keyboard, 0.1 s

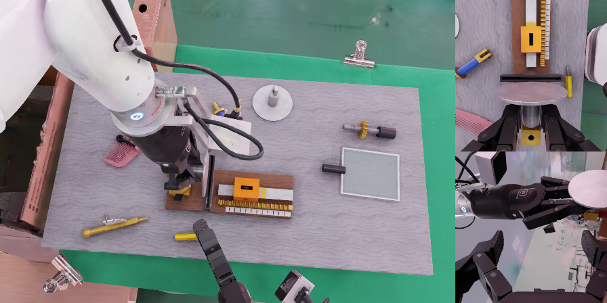R -39 641 119, -42 -34 84, -15 94 31, 90. L -54 699 216, 18 98 -1, -9 0 -100, 20. Camera 990, 0 94 34, 100 0 0

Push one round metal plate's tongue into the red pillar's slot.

L> d1 z20
